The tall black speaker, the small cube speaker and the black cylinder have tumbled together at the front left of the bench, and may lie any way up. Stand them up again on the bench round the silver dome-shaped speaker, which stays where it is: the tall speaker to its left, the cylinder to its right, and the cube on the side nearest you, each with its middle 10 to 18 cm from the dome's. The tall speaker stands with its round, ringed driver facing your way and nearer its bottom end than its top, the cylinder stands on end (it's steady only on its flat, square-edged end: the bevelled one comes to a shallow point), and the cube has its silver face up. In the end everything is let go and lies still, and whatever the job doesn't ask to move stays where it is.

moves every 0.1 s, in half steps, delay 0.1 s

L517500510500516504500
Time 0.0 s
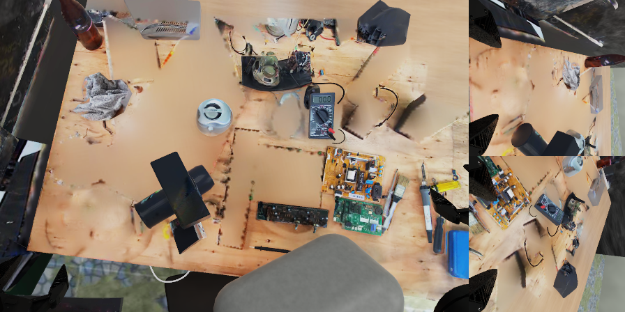C577 R614758298458560568584499554092e603700179 L393760256515560578598501480093e449704153

L534498520499532510500
L542500523499540512500e435474489
L542502521497540512500e431470490
L542506517495540511500
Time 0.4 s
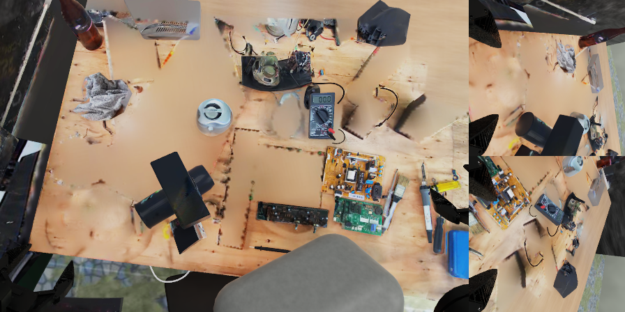C577 R614758298458560568584499554092e603700179 L401759261529562573590508457093e441701153

L544502521497540510500
L542500523499538510500
L542500525499538512500
L542500525499540512500
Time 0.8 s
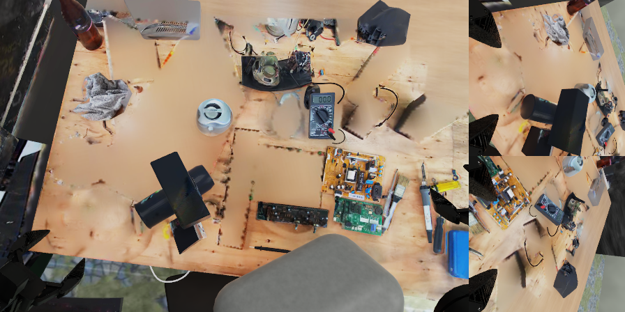C577 R614758298458560568584499554092e603700179 L410759265543566561574514434093e431699156

L542498525499540512500
L540498525499540512500
L542500525499540512500
L540500525499538512500
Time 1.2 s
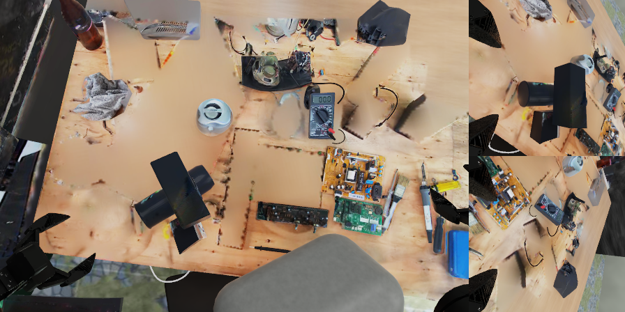C577 R614758298458560568584499554092e603700179 L418759270553571547551519416093e421698163

L542498525499538512500
L542498525499540512500
L540498525499540512500
L540500525499540512500
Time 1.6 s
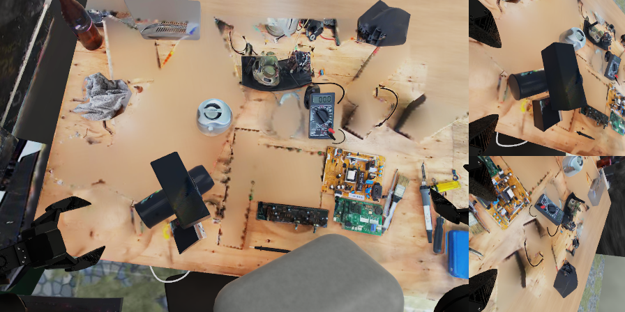C577 R614758298458560568584499554092e603700179 L427759274558576531524521405093e413697172

L540500525499540512500
L540498525499540512500
L540498525499540512500
L539498527499540510500
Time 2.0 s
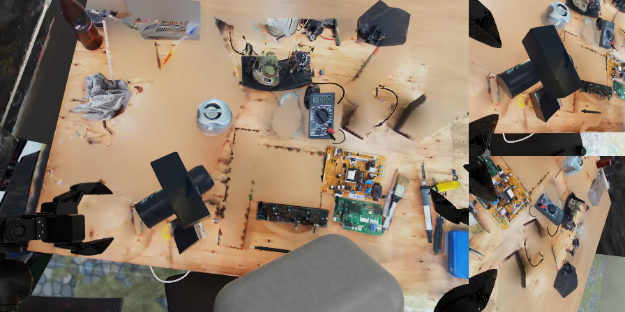C577 R614758298458560568584499554092e603700179 L435759278558581514495520402093e407696185

L539498527499538510500
L539498527499538512500
L539496527499540512500e489492579
L541496529501540512500e493490584
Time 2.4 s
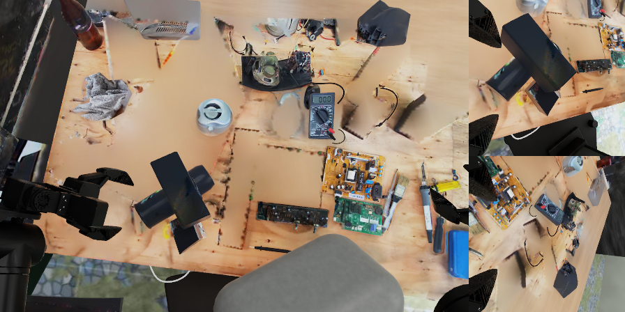C577 R614758298458560568584499554092e603700179 L443759283553585497467518407093e405697200

L538498524499540512500
L540498525499538512500
L543498529499538510500e515492584
L543496529499540510500e513484586
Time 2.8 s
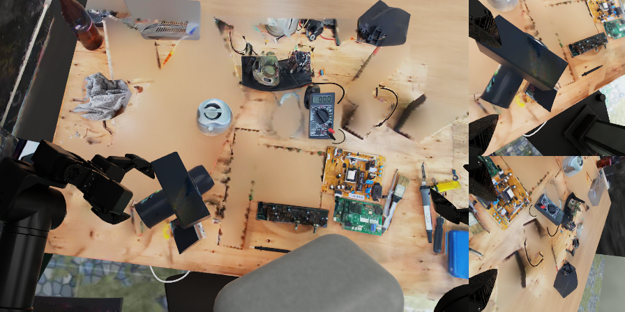C577 R614758298458560568584499554092e603700179 L451758287543589483441513420093e408696216

L539498527499540512500
L540498525499536510500
L536498522499530508500
L528498519501524506500e512476554
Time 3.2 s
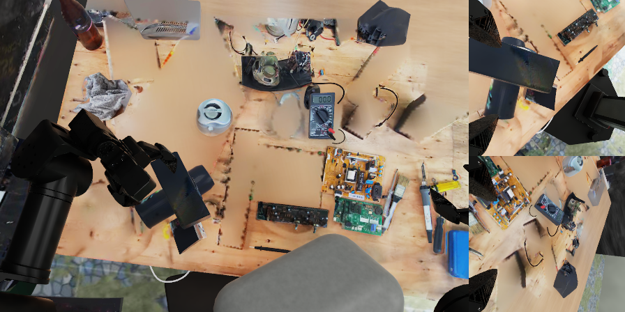C577 R614758298458560568584499554092e603700179 L457758291530591473422507438093e412694230

L517498512502514504500e492468535
L503500506499512506500
L503502506497512506500
L513500508500512504500
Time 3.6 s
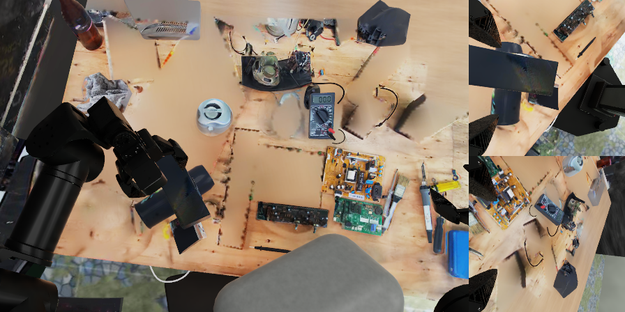C577 R614758298458560568584499554092e603700179 L460758293525592470416505446093e413690238

L515498508500510502500e499474528
L511498507500510502500e495466530
L501500506499510506500
L504500504500510504500
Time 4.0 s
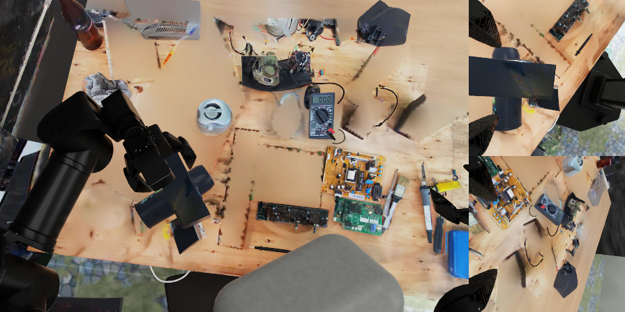C577 R614758298458560568584499554092e603700179 L462758295521593468413503451093e414687243

L508500503500506502500
L504500502e494480513
Le491480509
L492498501
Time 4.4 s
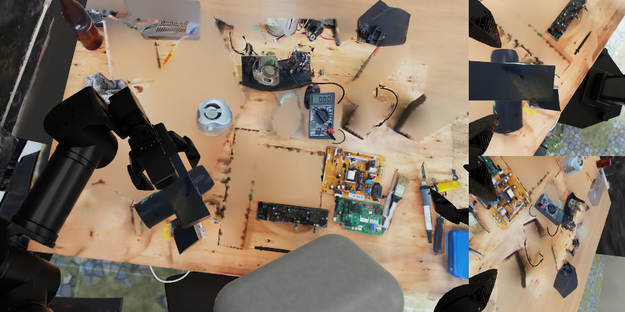C577 R614758298458560568584499554092e603700179 L464758295520593468411503454093e415686245

hold
hold
hold
hold
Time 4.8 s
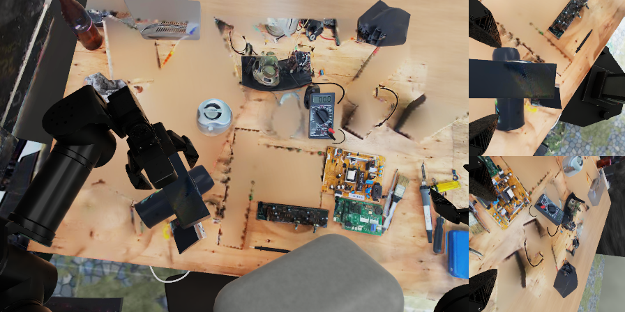C577 R614758298458560568584499554092e603700179 L463758295519593468411502454093e414685245

hold
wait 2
L504530498496500502500
L509560495494500503500
L509548493494502501500
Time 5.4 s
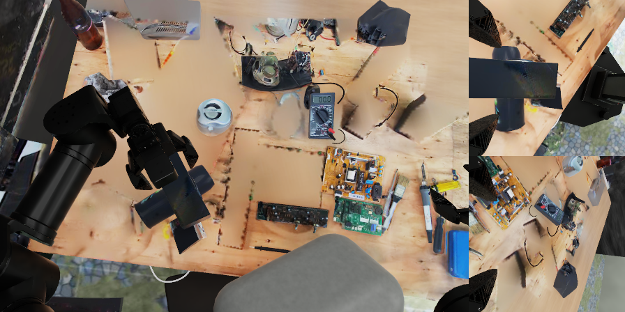C577 R614758298458560568584499554092e603700179 L464763295518592466411501453093e416685246

L509544487e513498513
L507550489e509498509
L500540486
L503532488
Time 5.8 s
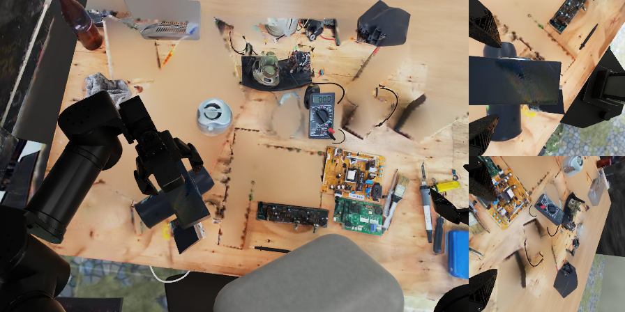C577 R614758298458560568584499554092e603700179 L465771293518592465411500454093e419686248

L507532489
L506534487
L505528489
L505522492
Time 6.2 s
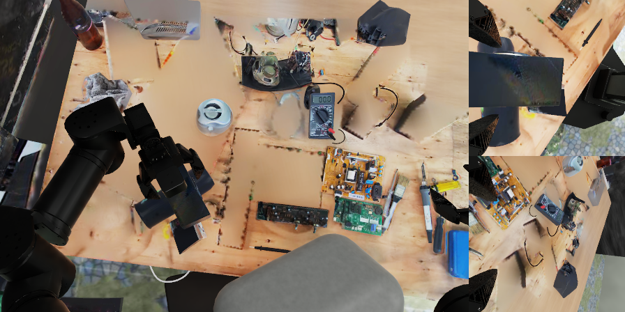C577 R614758298458560568584499554092e603700179 L465777292518592465411500454093e421688248

L505518492
L505516492
L505514492
L505514492
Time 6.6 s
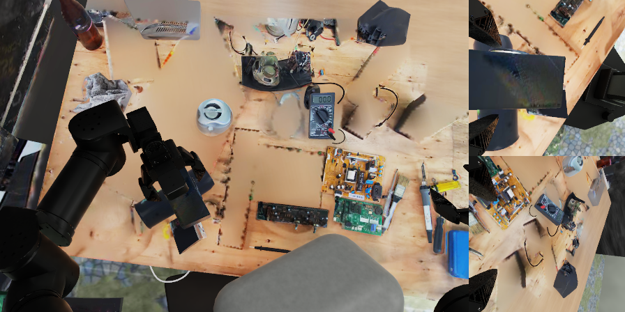C577 R614758298458560568584499554092e603700179 L466780291518592465411500454093e422689248

L505514494
L505512494
L505508494498500500460
L503504494498500500460
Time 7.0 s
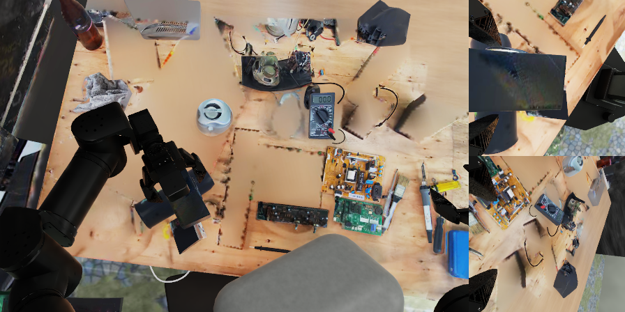C577 R614758298458560568584499554092e603700179 L466781291518592465411500454089e423689248

L502504496500502500462
L502502496500502500476
L502504496500502502479
L502504496500502502479
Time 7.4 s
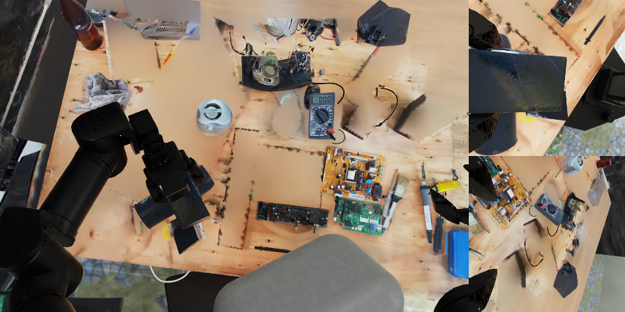C577 R614758298458560568584499554092e603700179 L466781291519592465411500454072e423689248

L500502496500502500479
L500502496
L500502496
hold
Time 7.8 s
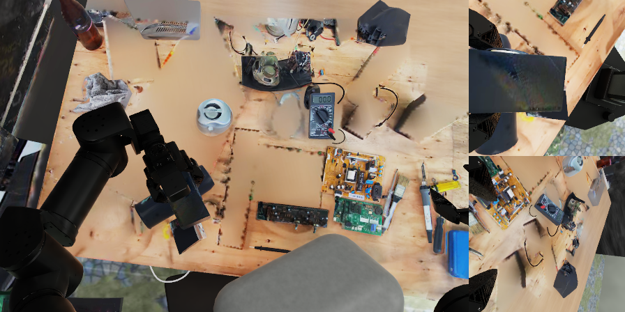C577 R614758298458560568584499554092e603700179 L466781291518592465411500454072e422689248

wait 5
L499468508500494500490
L496436518500490500490
L490424555502476498490
L484430587502466498490
L482442589502464500490
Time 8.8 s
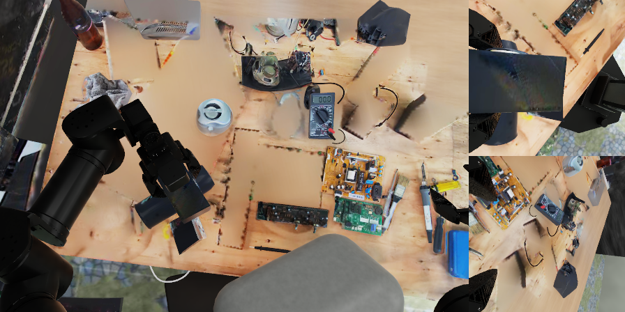C577 R614758298458560568584499554092e603700179 L464771298523591466419498441072e419686248

L485450581504466500490
L491462559504474498490
L489468559502470498490
L489470565502464498490
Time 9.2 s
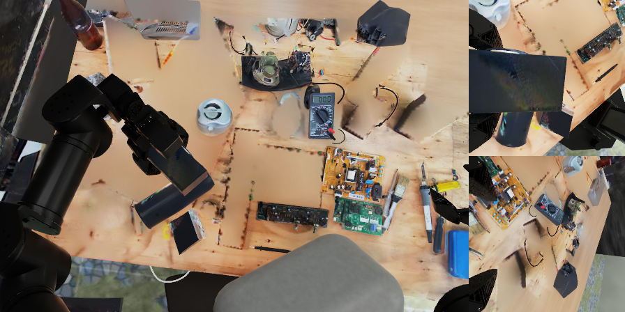C577 R614758298458560568584499554092e603700179 L461765310528592472434498425072e420683251

L489472567502460498490
L491478561502460498490e495482509
L492486555502460498490e493486505
L486490551502462500490
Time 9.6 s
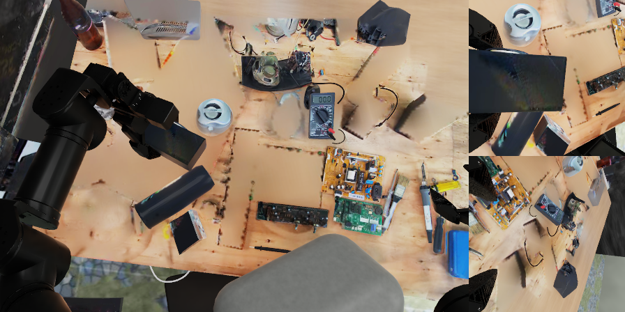C577 R614758298458560568584499554092e603700179 L459762322535592482458498409072e420682252

L487494547502462500490
L491496545502460498490
L493500542502460498490
L492500539502462498490
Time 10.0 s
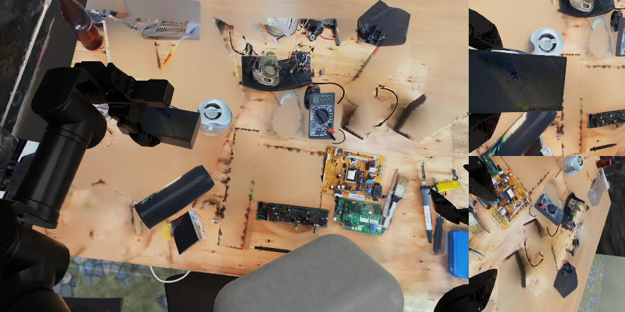C577 R614758298458560568584499554092e603700179 L456763331538592493486499401072e420682252

L494502538502462498490
L494504540502460498490
L498506536502462498490
L500506536502462498490
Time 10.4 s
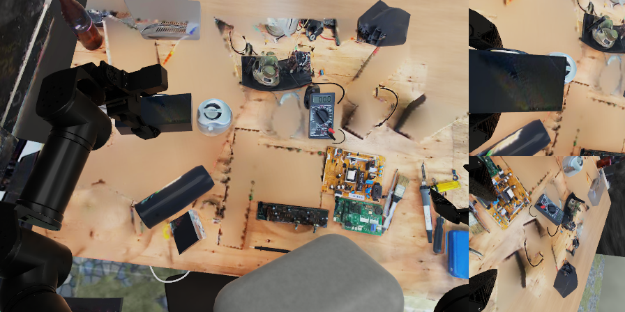C577 R614758298458560568584499554092e603700179 L453766338537593505515499401072e421684251

L500508534502462498490
L500510532502462498490
L501518526502462498490e526524499
L502524522502462496490e530528497
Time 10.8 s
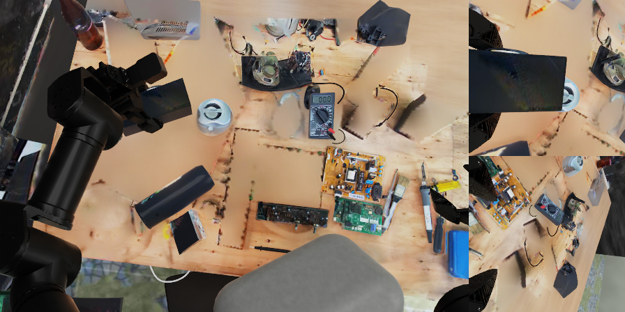C577 R614758298458560568584499554092e603700179 L450770344533593516542501409072e424687251

L504534515500460496490
L501540510500460498490
L504552500500460498490
L507560493502462496490
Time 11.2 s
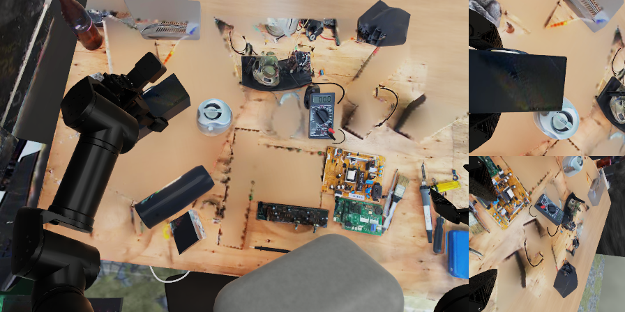C577 R614758298458560568584499554092e603700179 L449780345527593525566501425072e430693250

L509536493500478496490
L507530495500484496490
L503530506502482498490
L504538496500482498490
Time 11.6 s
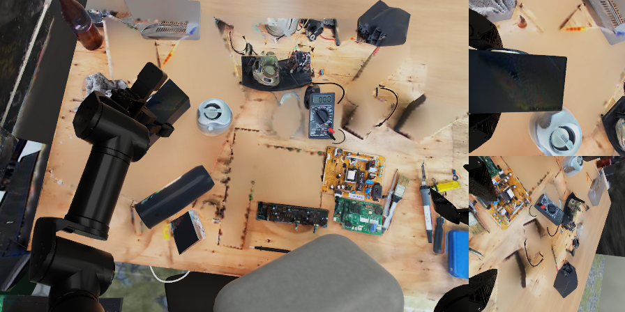C577 R614758298458560568584499554092e603700179 L449789344523593530577501436072e434697248

L506530497500486498490
L504510502502492498490
L504508504
L503510508
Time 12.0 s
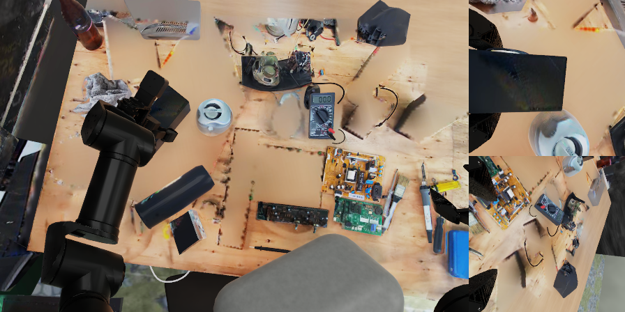C577 R614758298458560568584499554092e603700179 L449794342521593531581501441072e438699248

L503510506500498498490
L503504508
L503500512
L503500512
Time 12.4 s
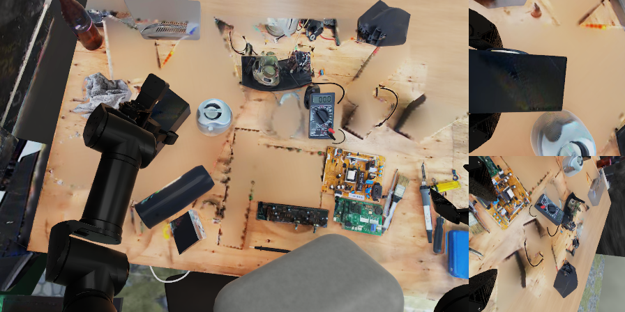C577 R614758298458560568584499554092e603700179 L449798341521593530581501442072e439699248

L503502512502498498490
L505502511
L503500510e496494504
L501498508e492494503
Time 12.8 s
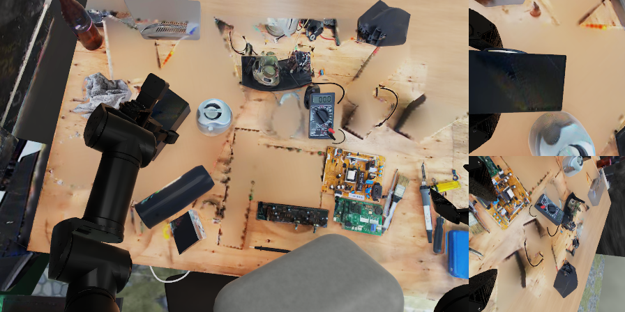C577 R614758298458560568584499554092e603700179 L450799342521593530582500443072e440699249

L500500500500500500490
L500500500
hold
hold
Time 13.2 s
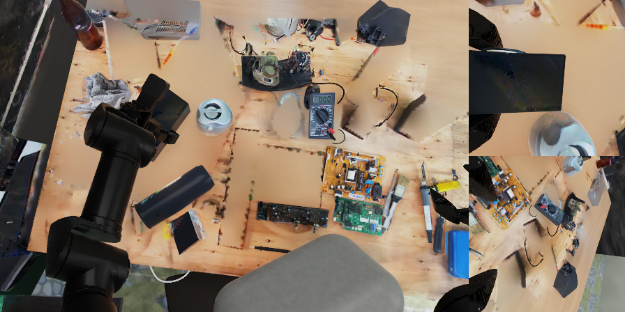C577 R614758298458560568584499554092e603700179 L450799342521593530582501443072e439698249

hold
L502498500500498498522
L502500500500498498522
L502500500500500498519
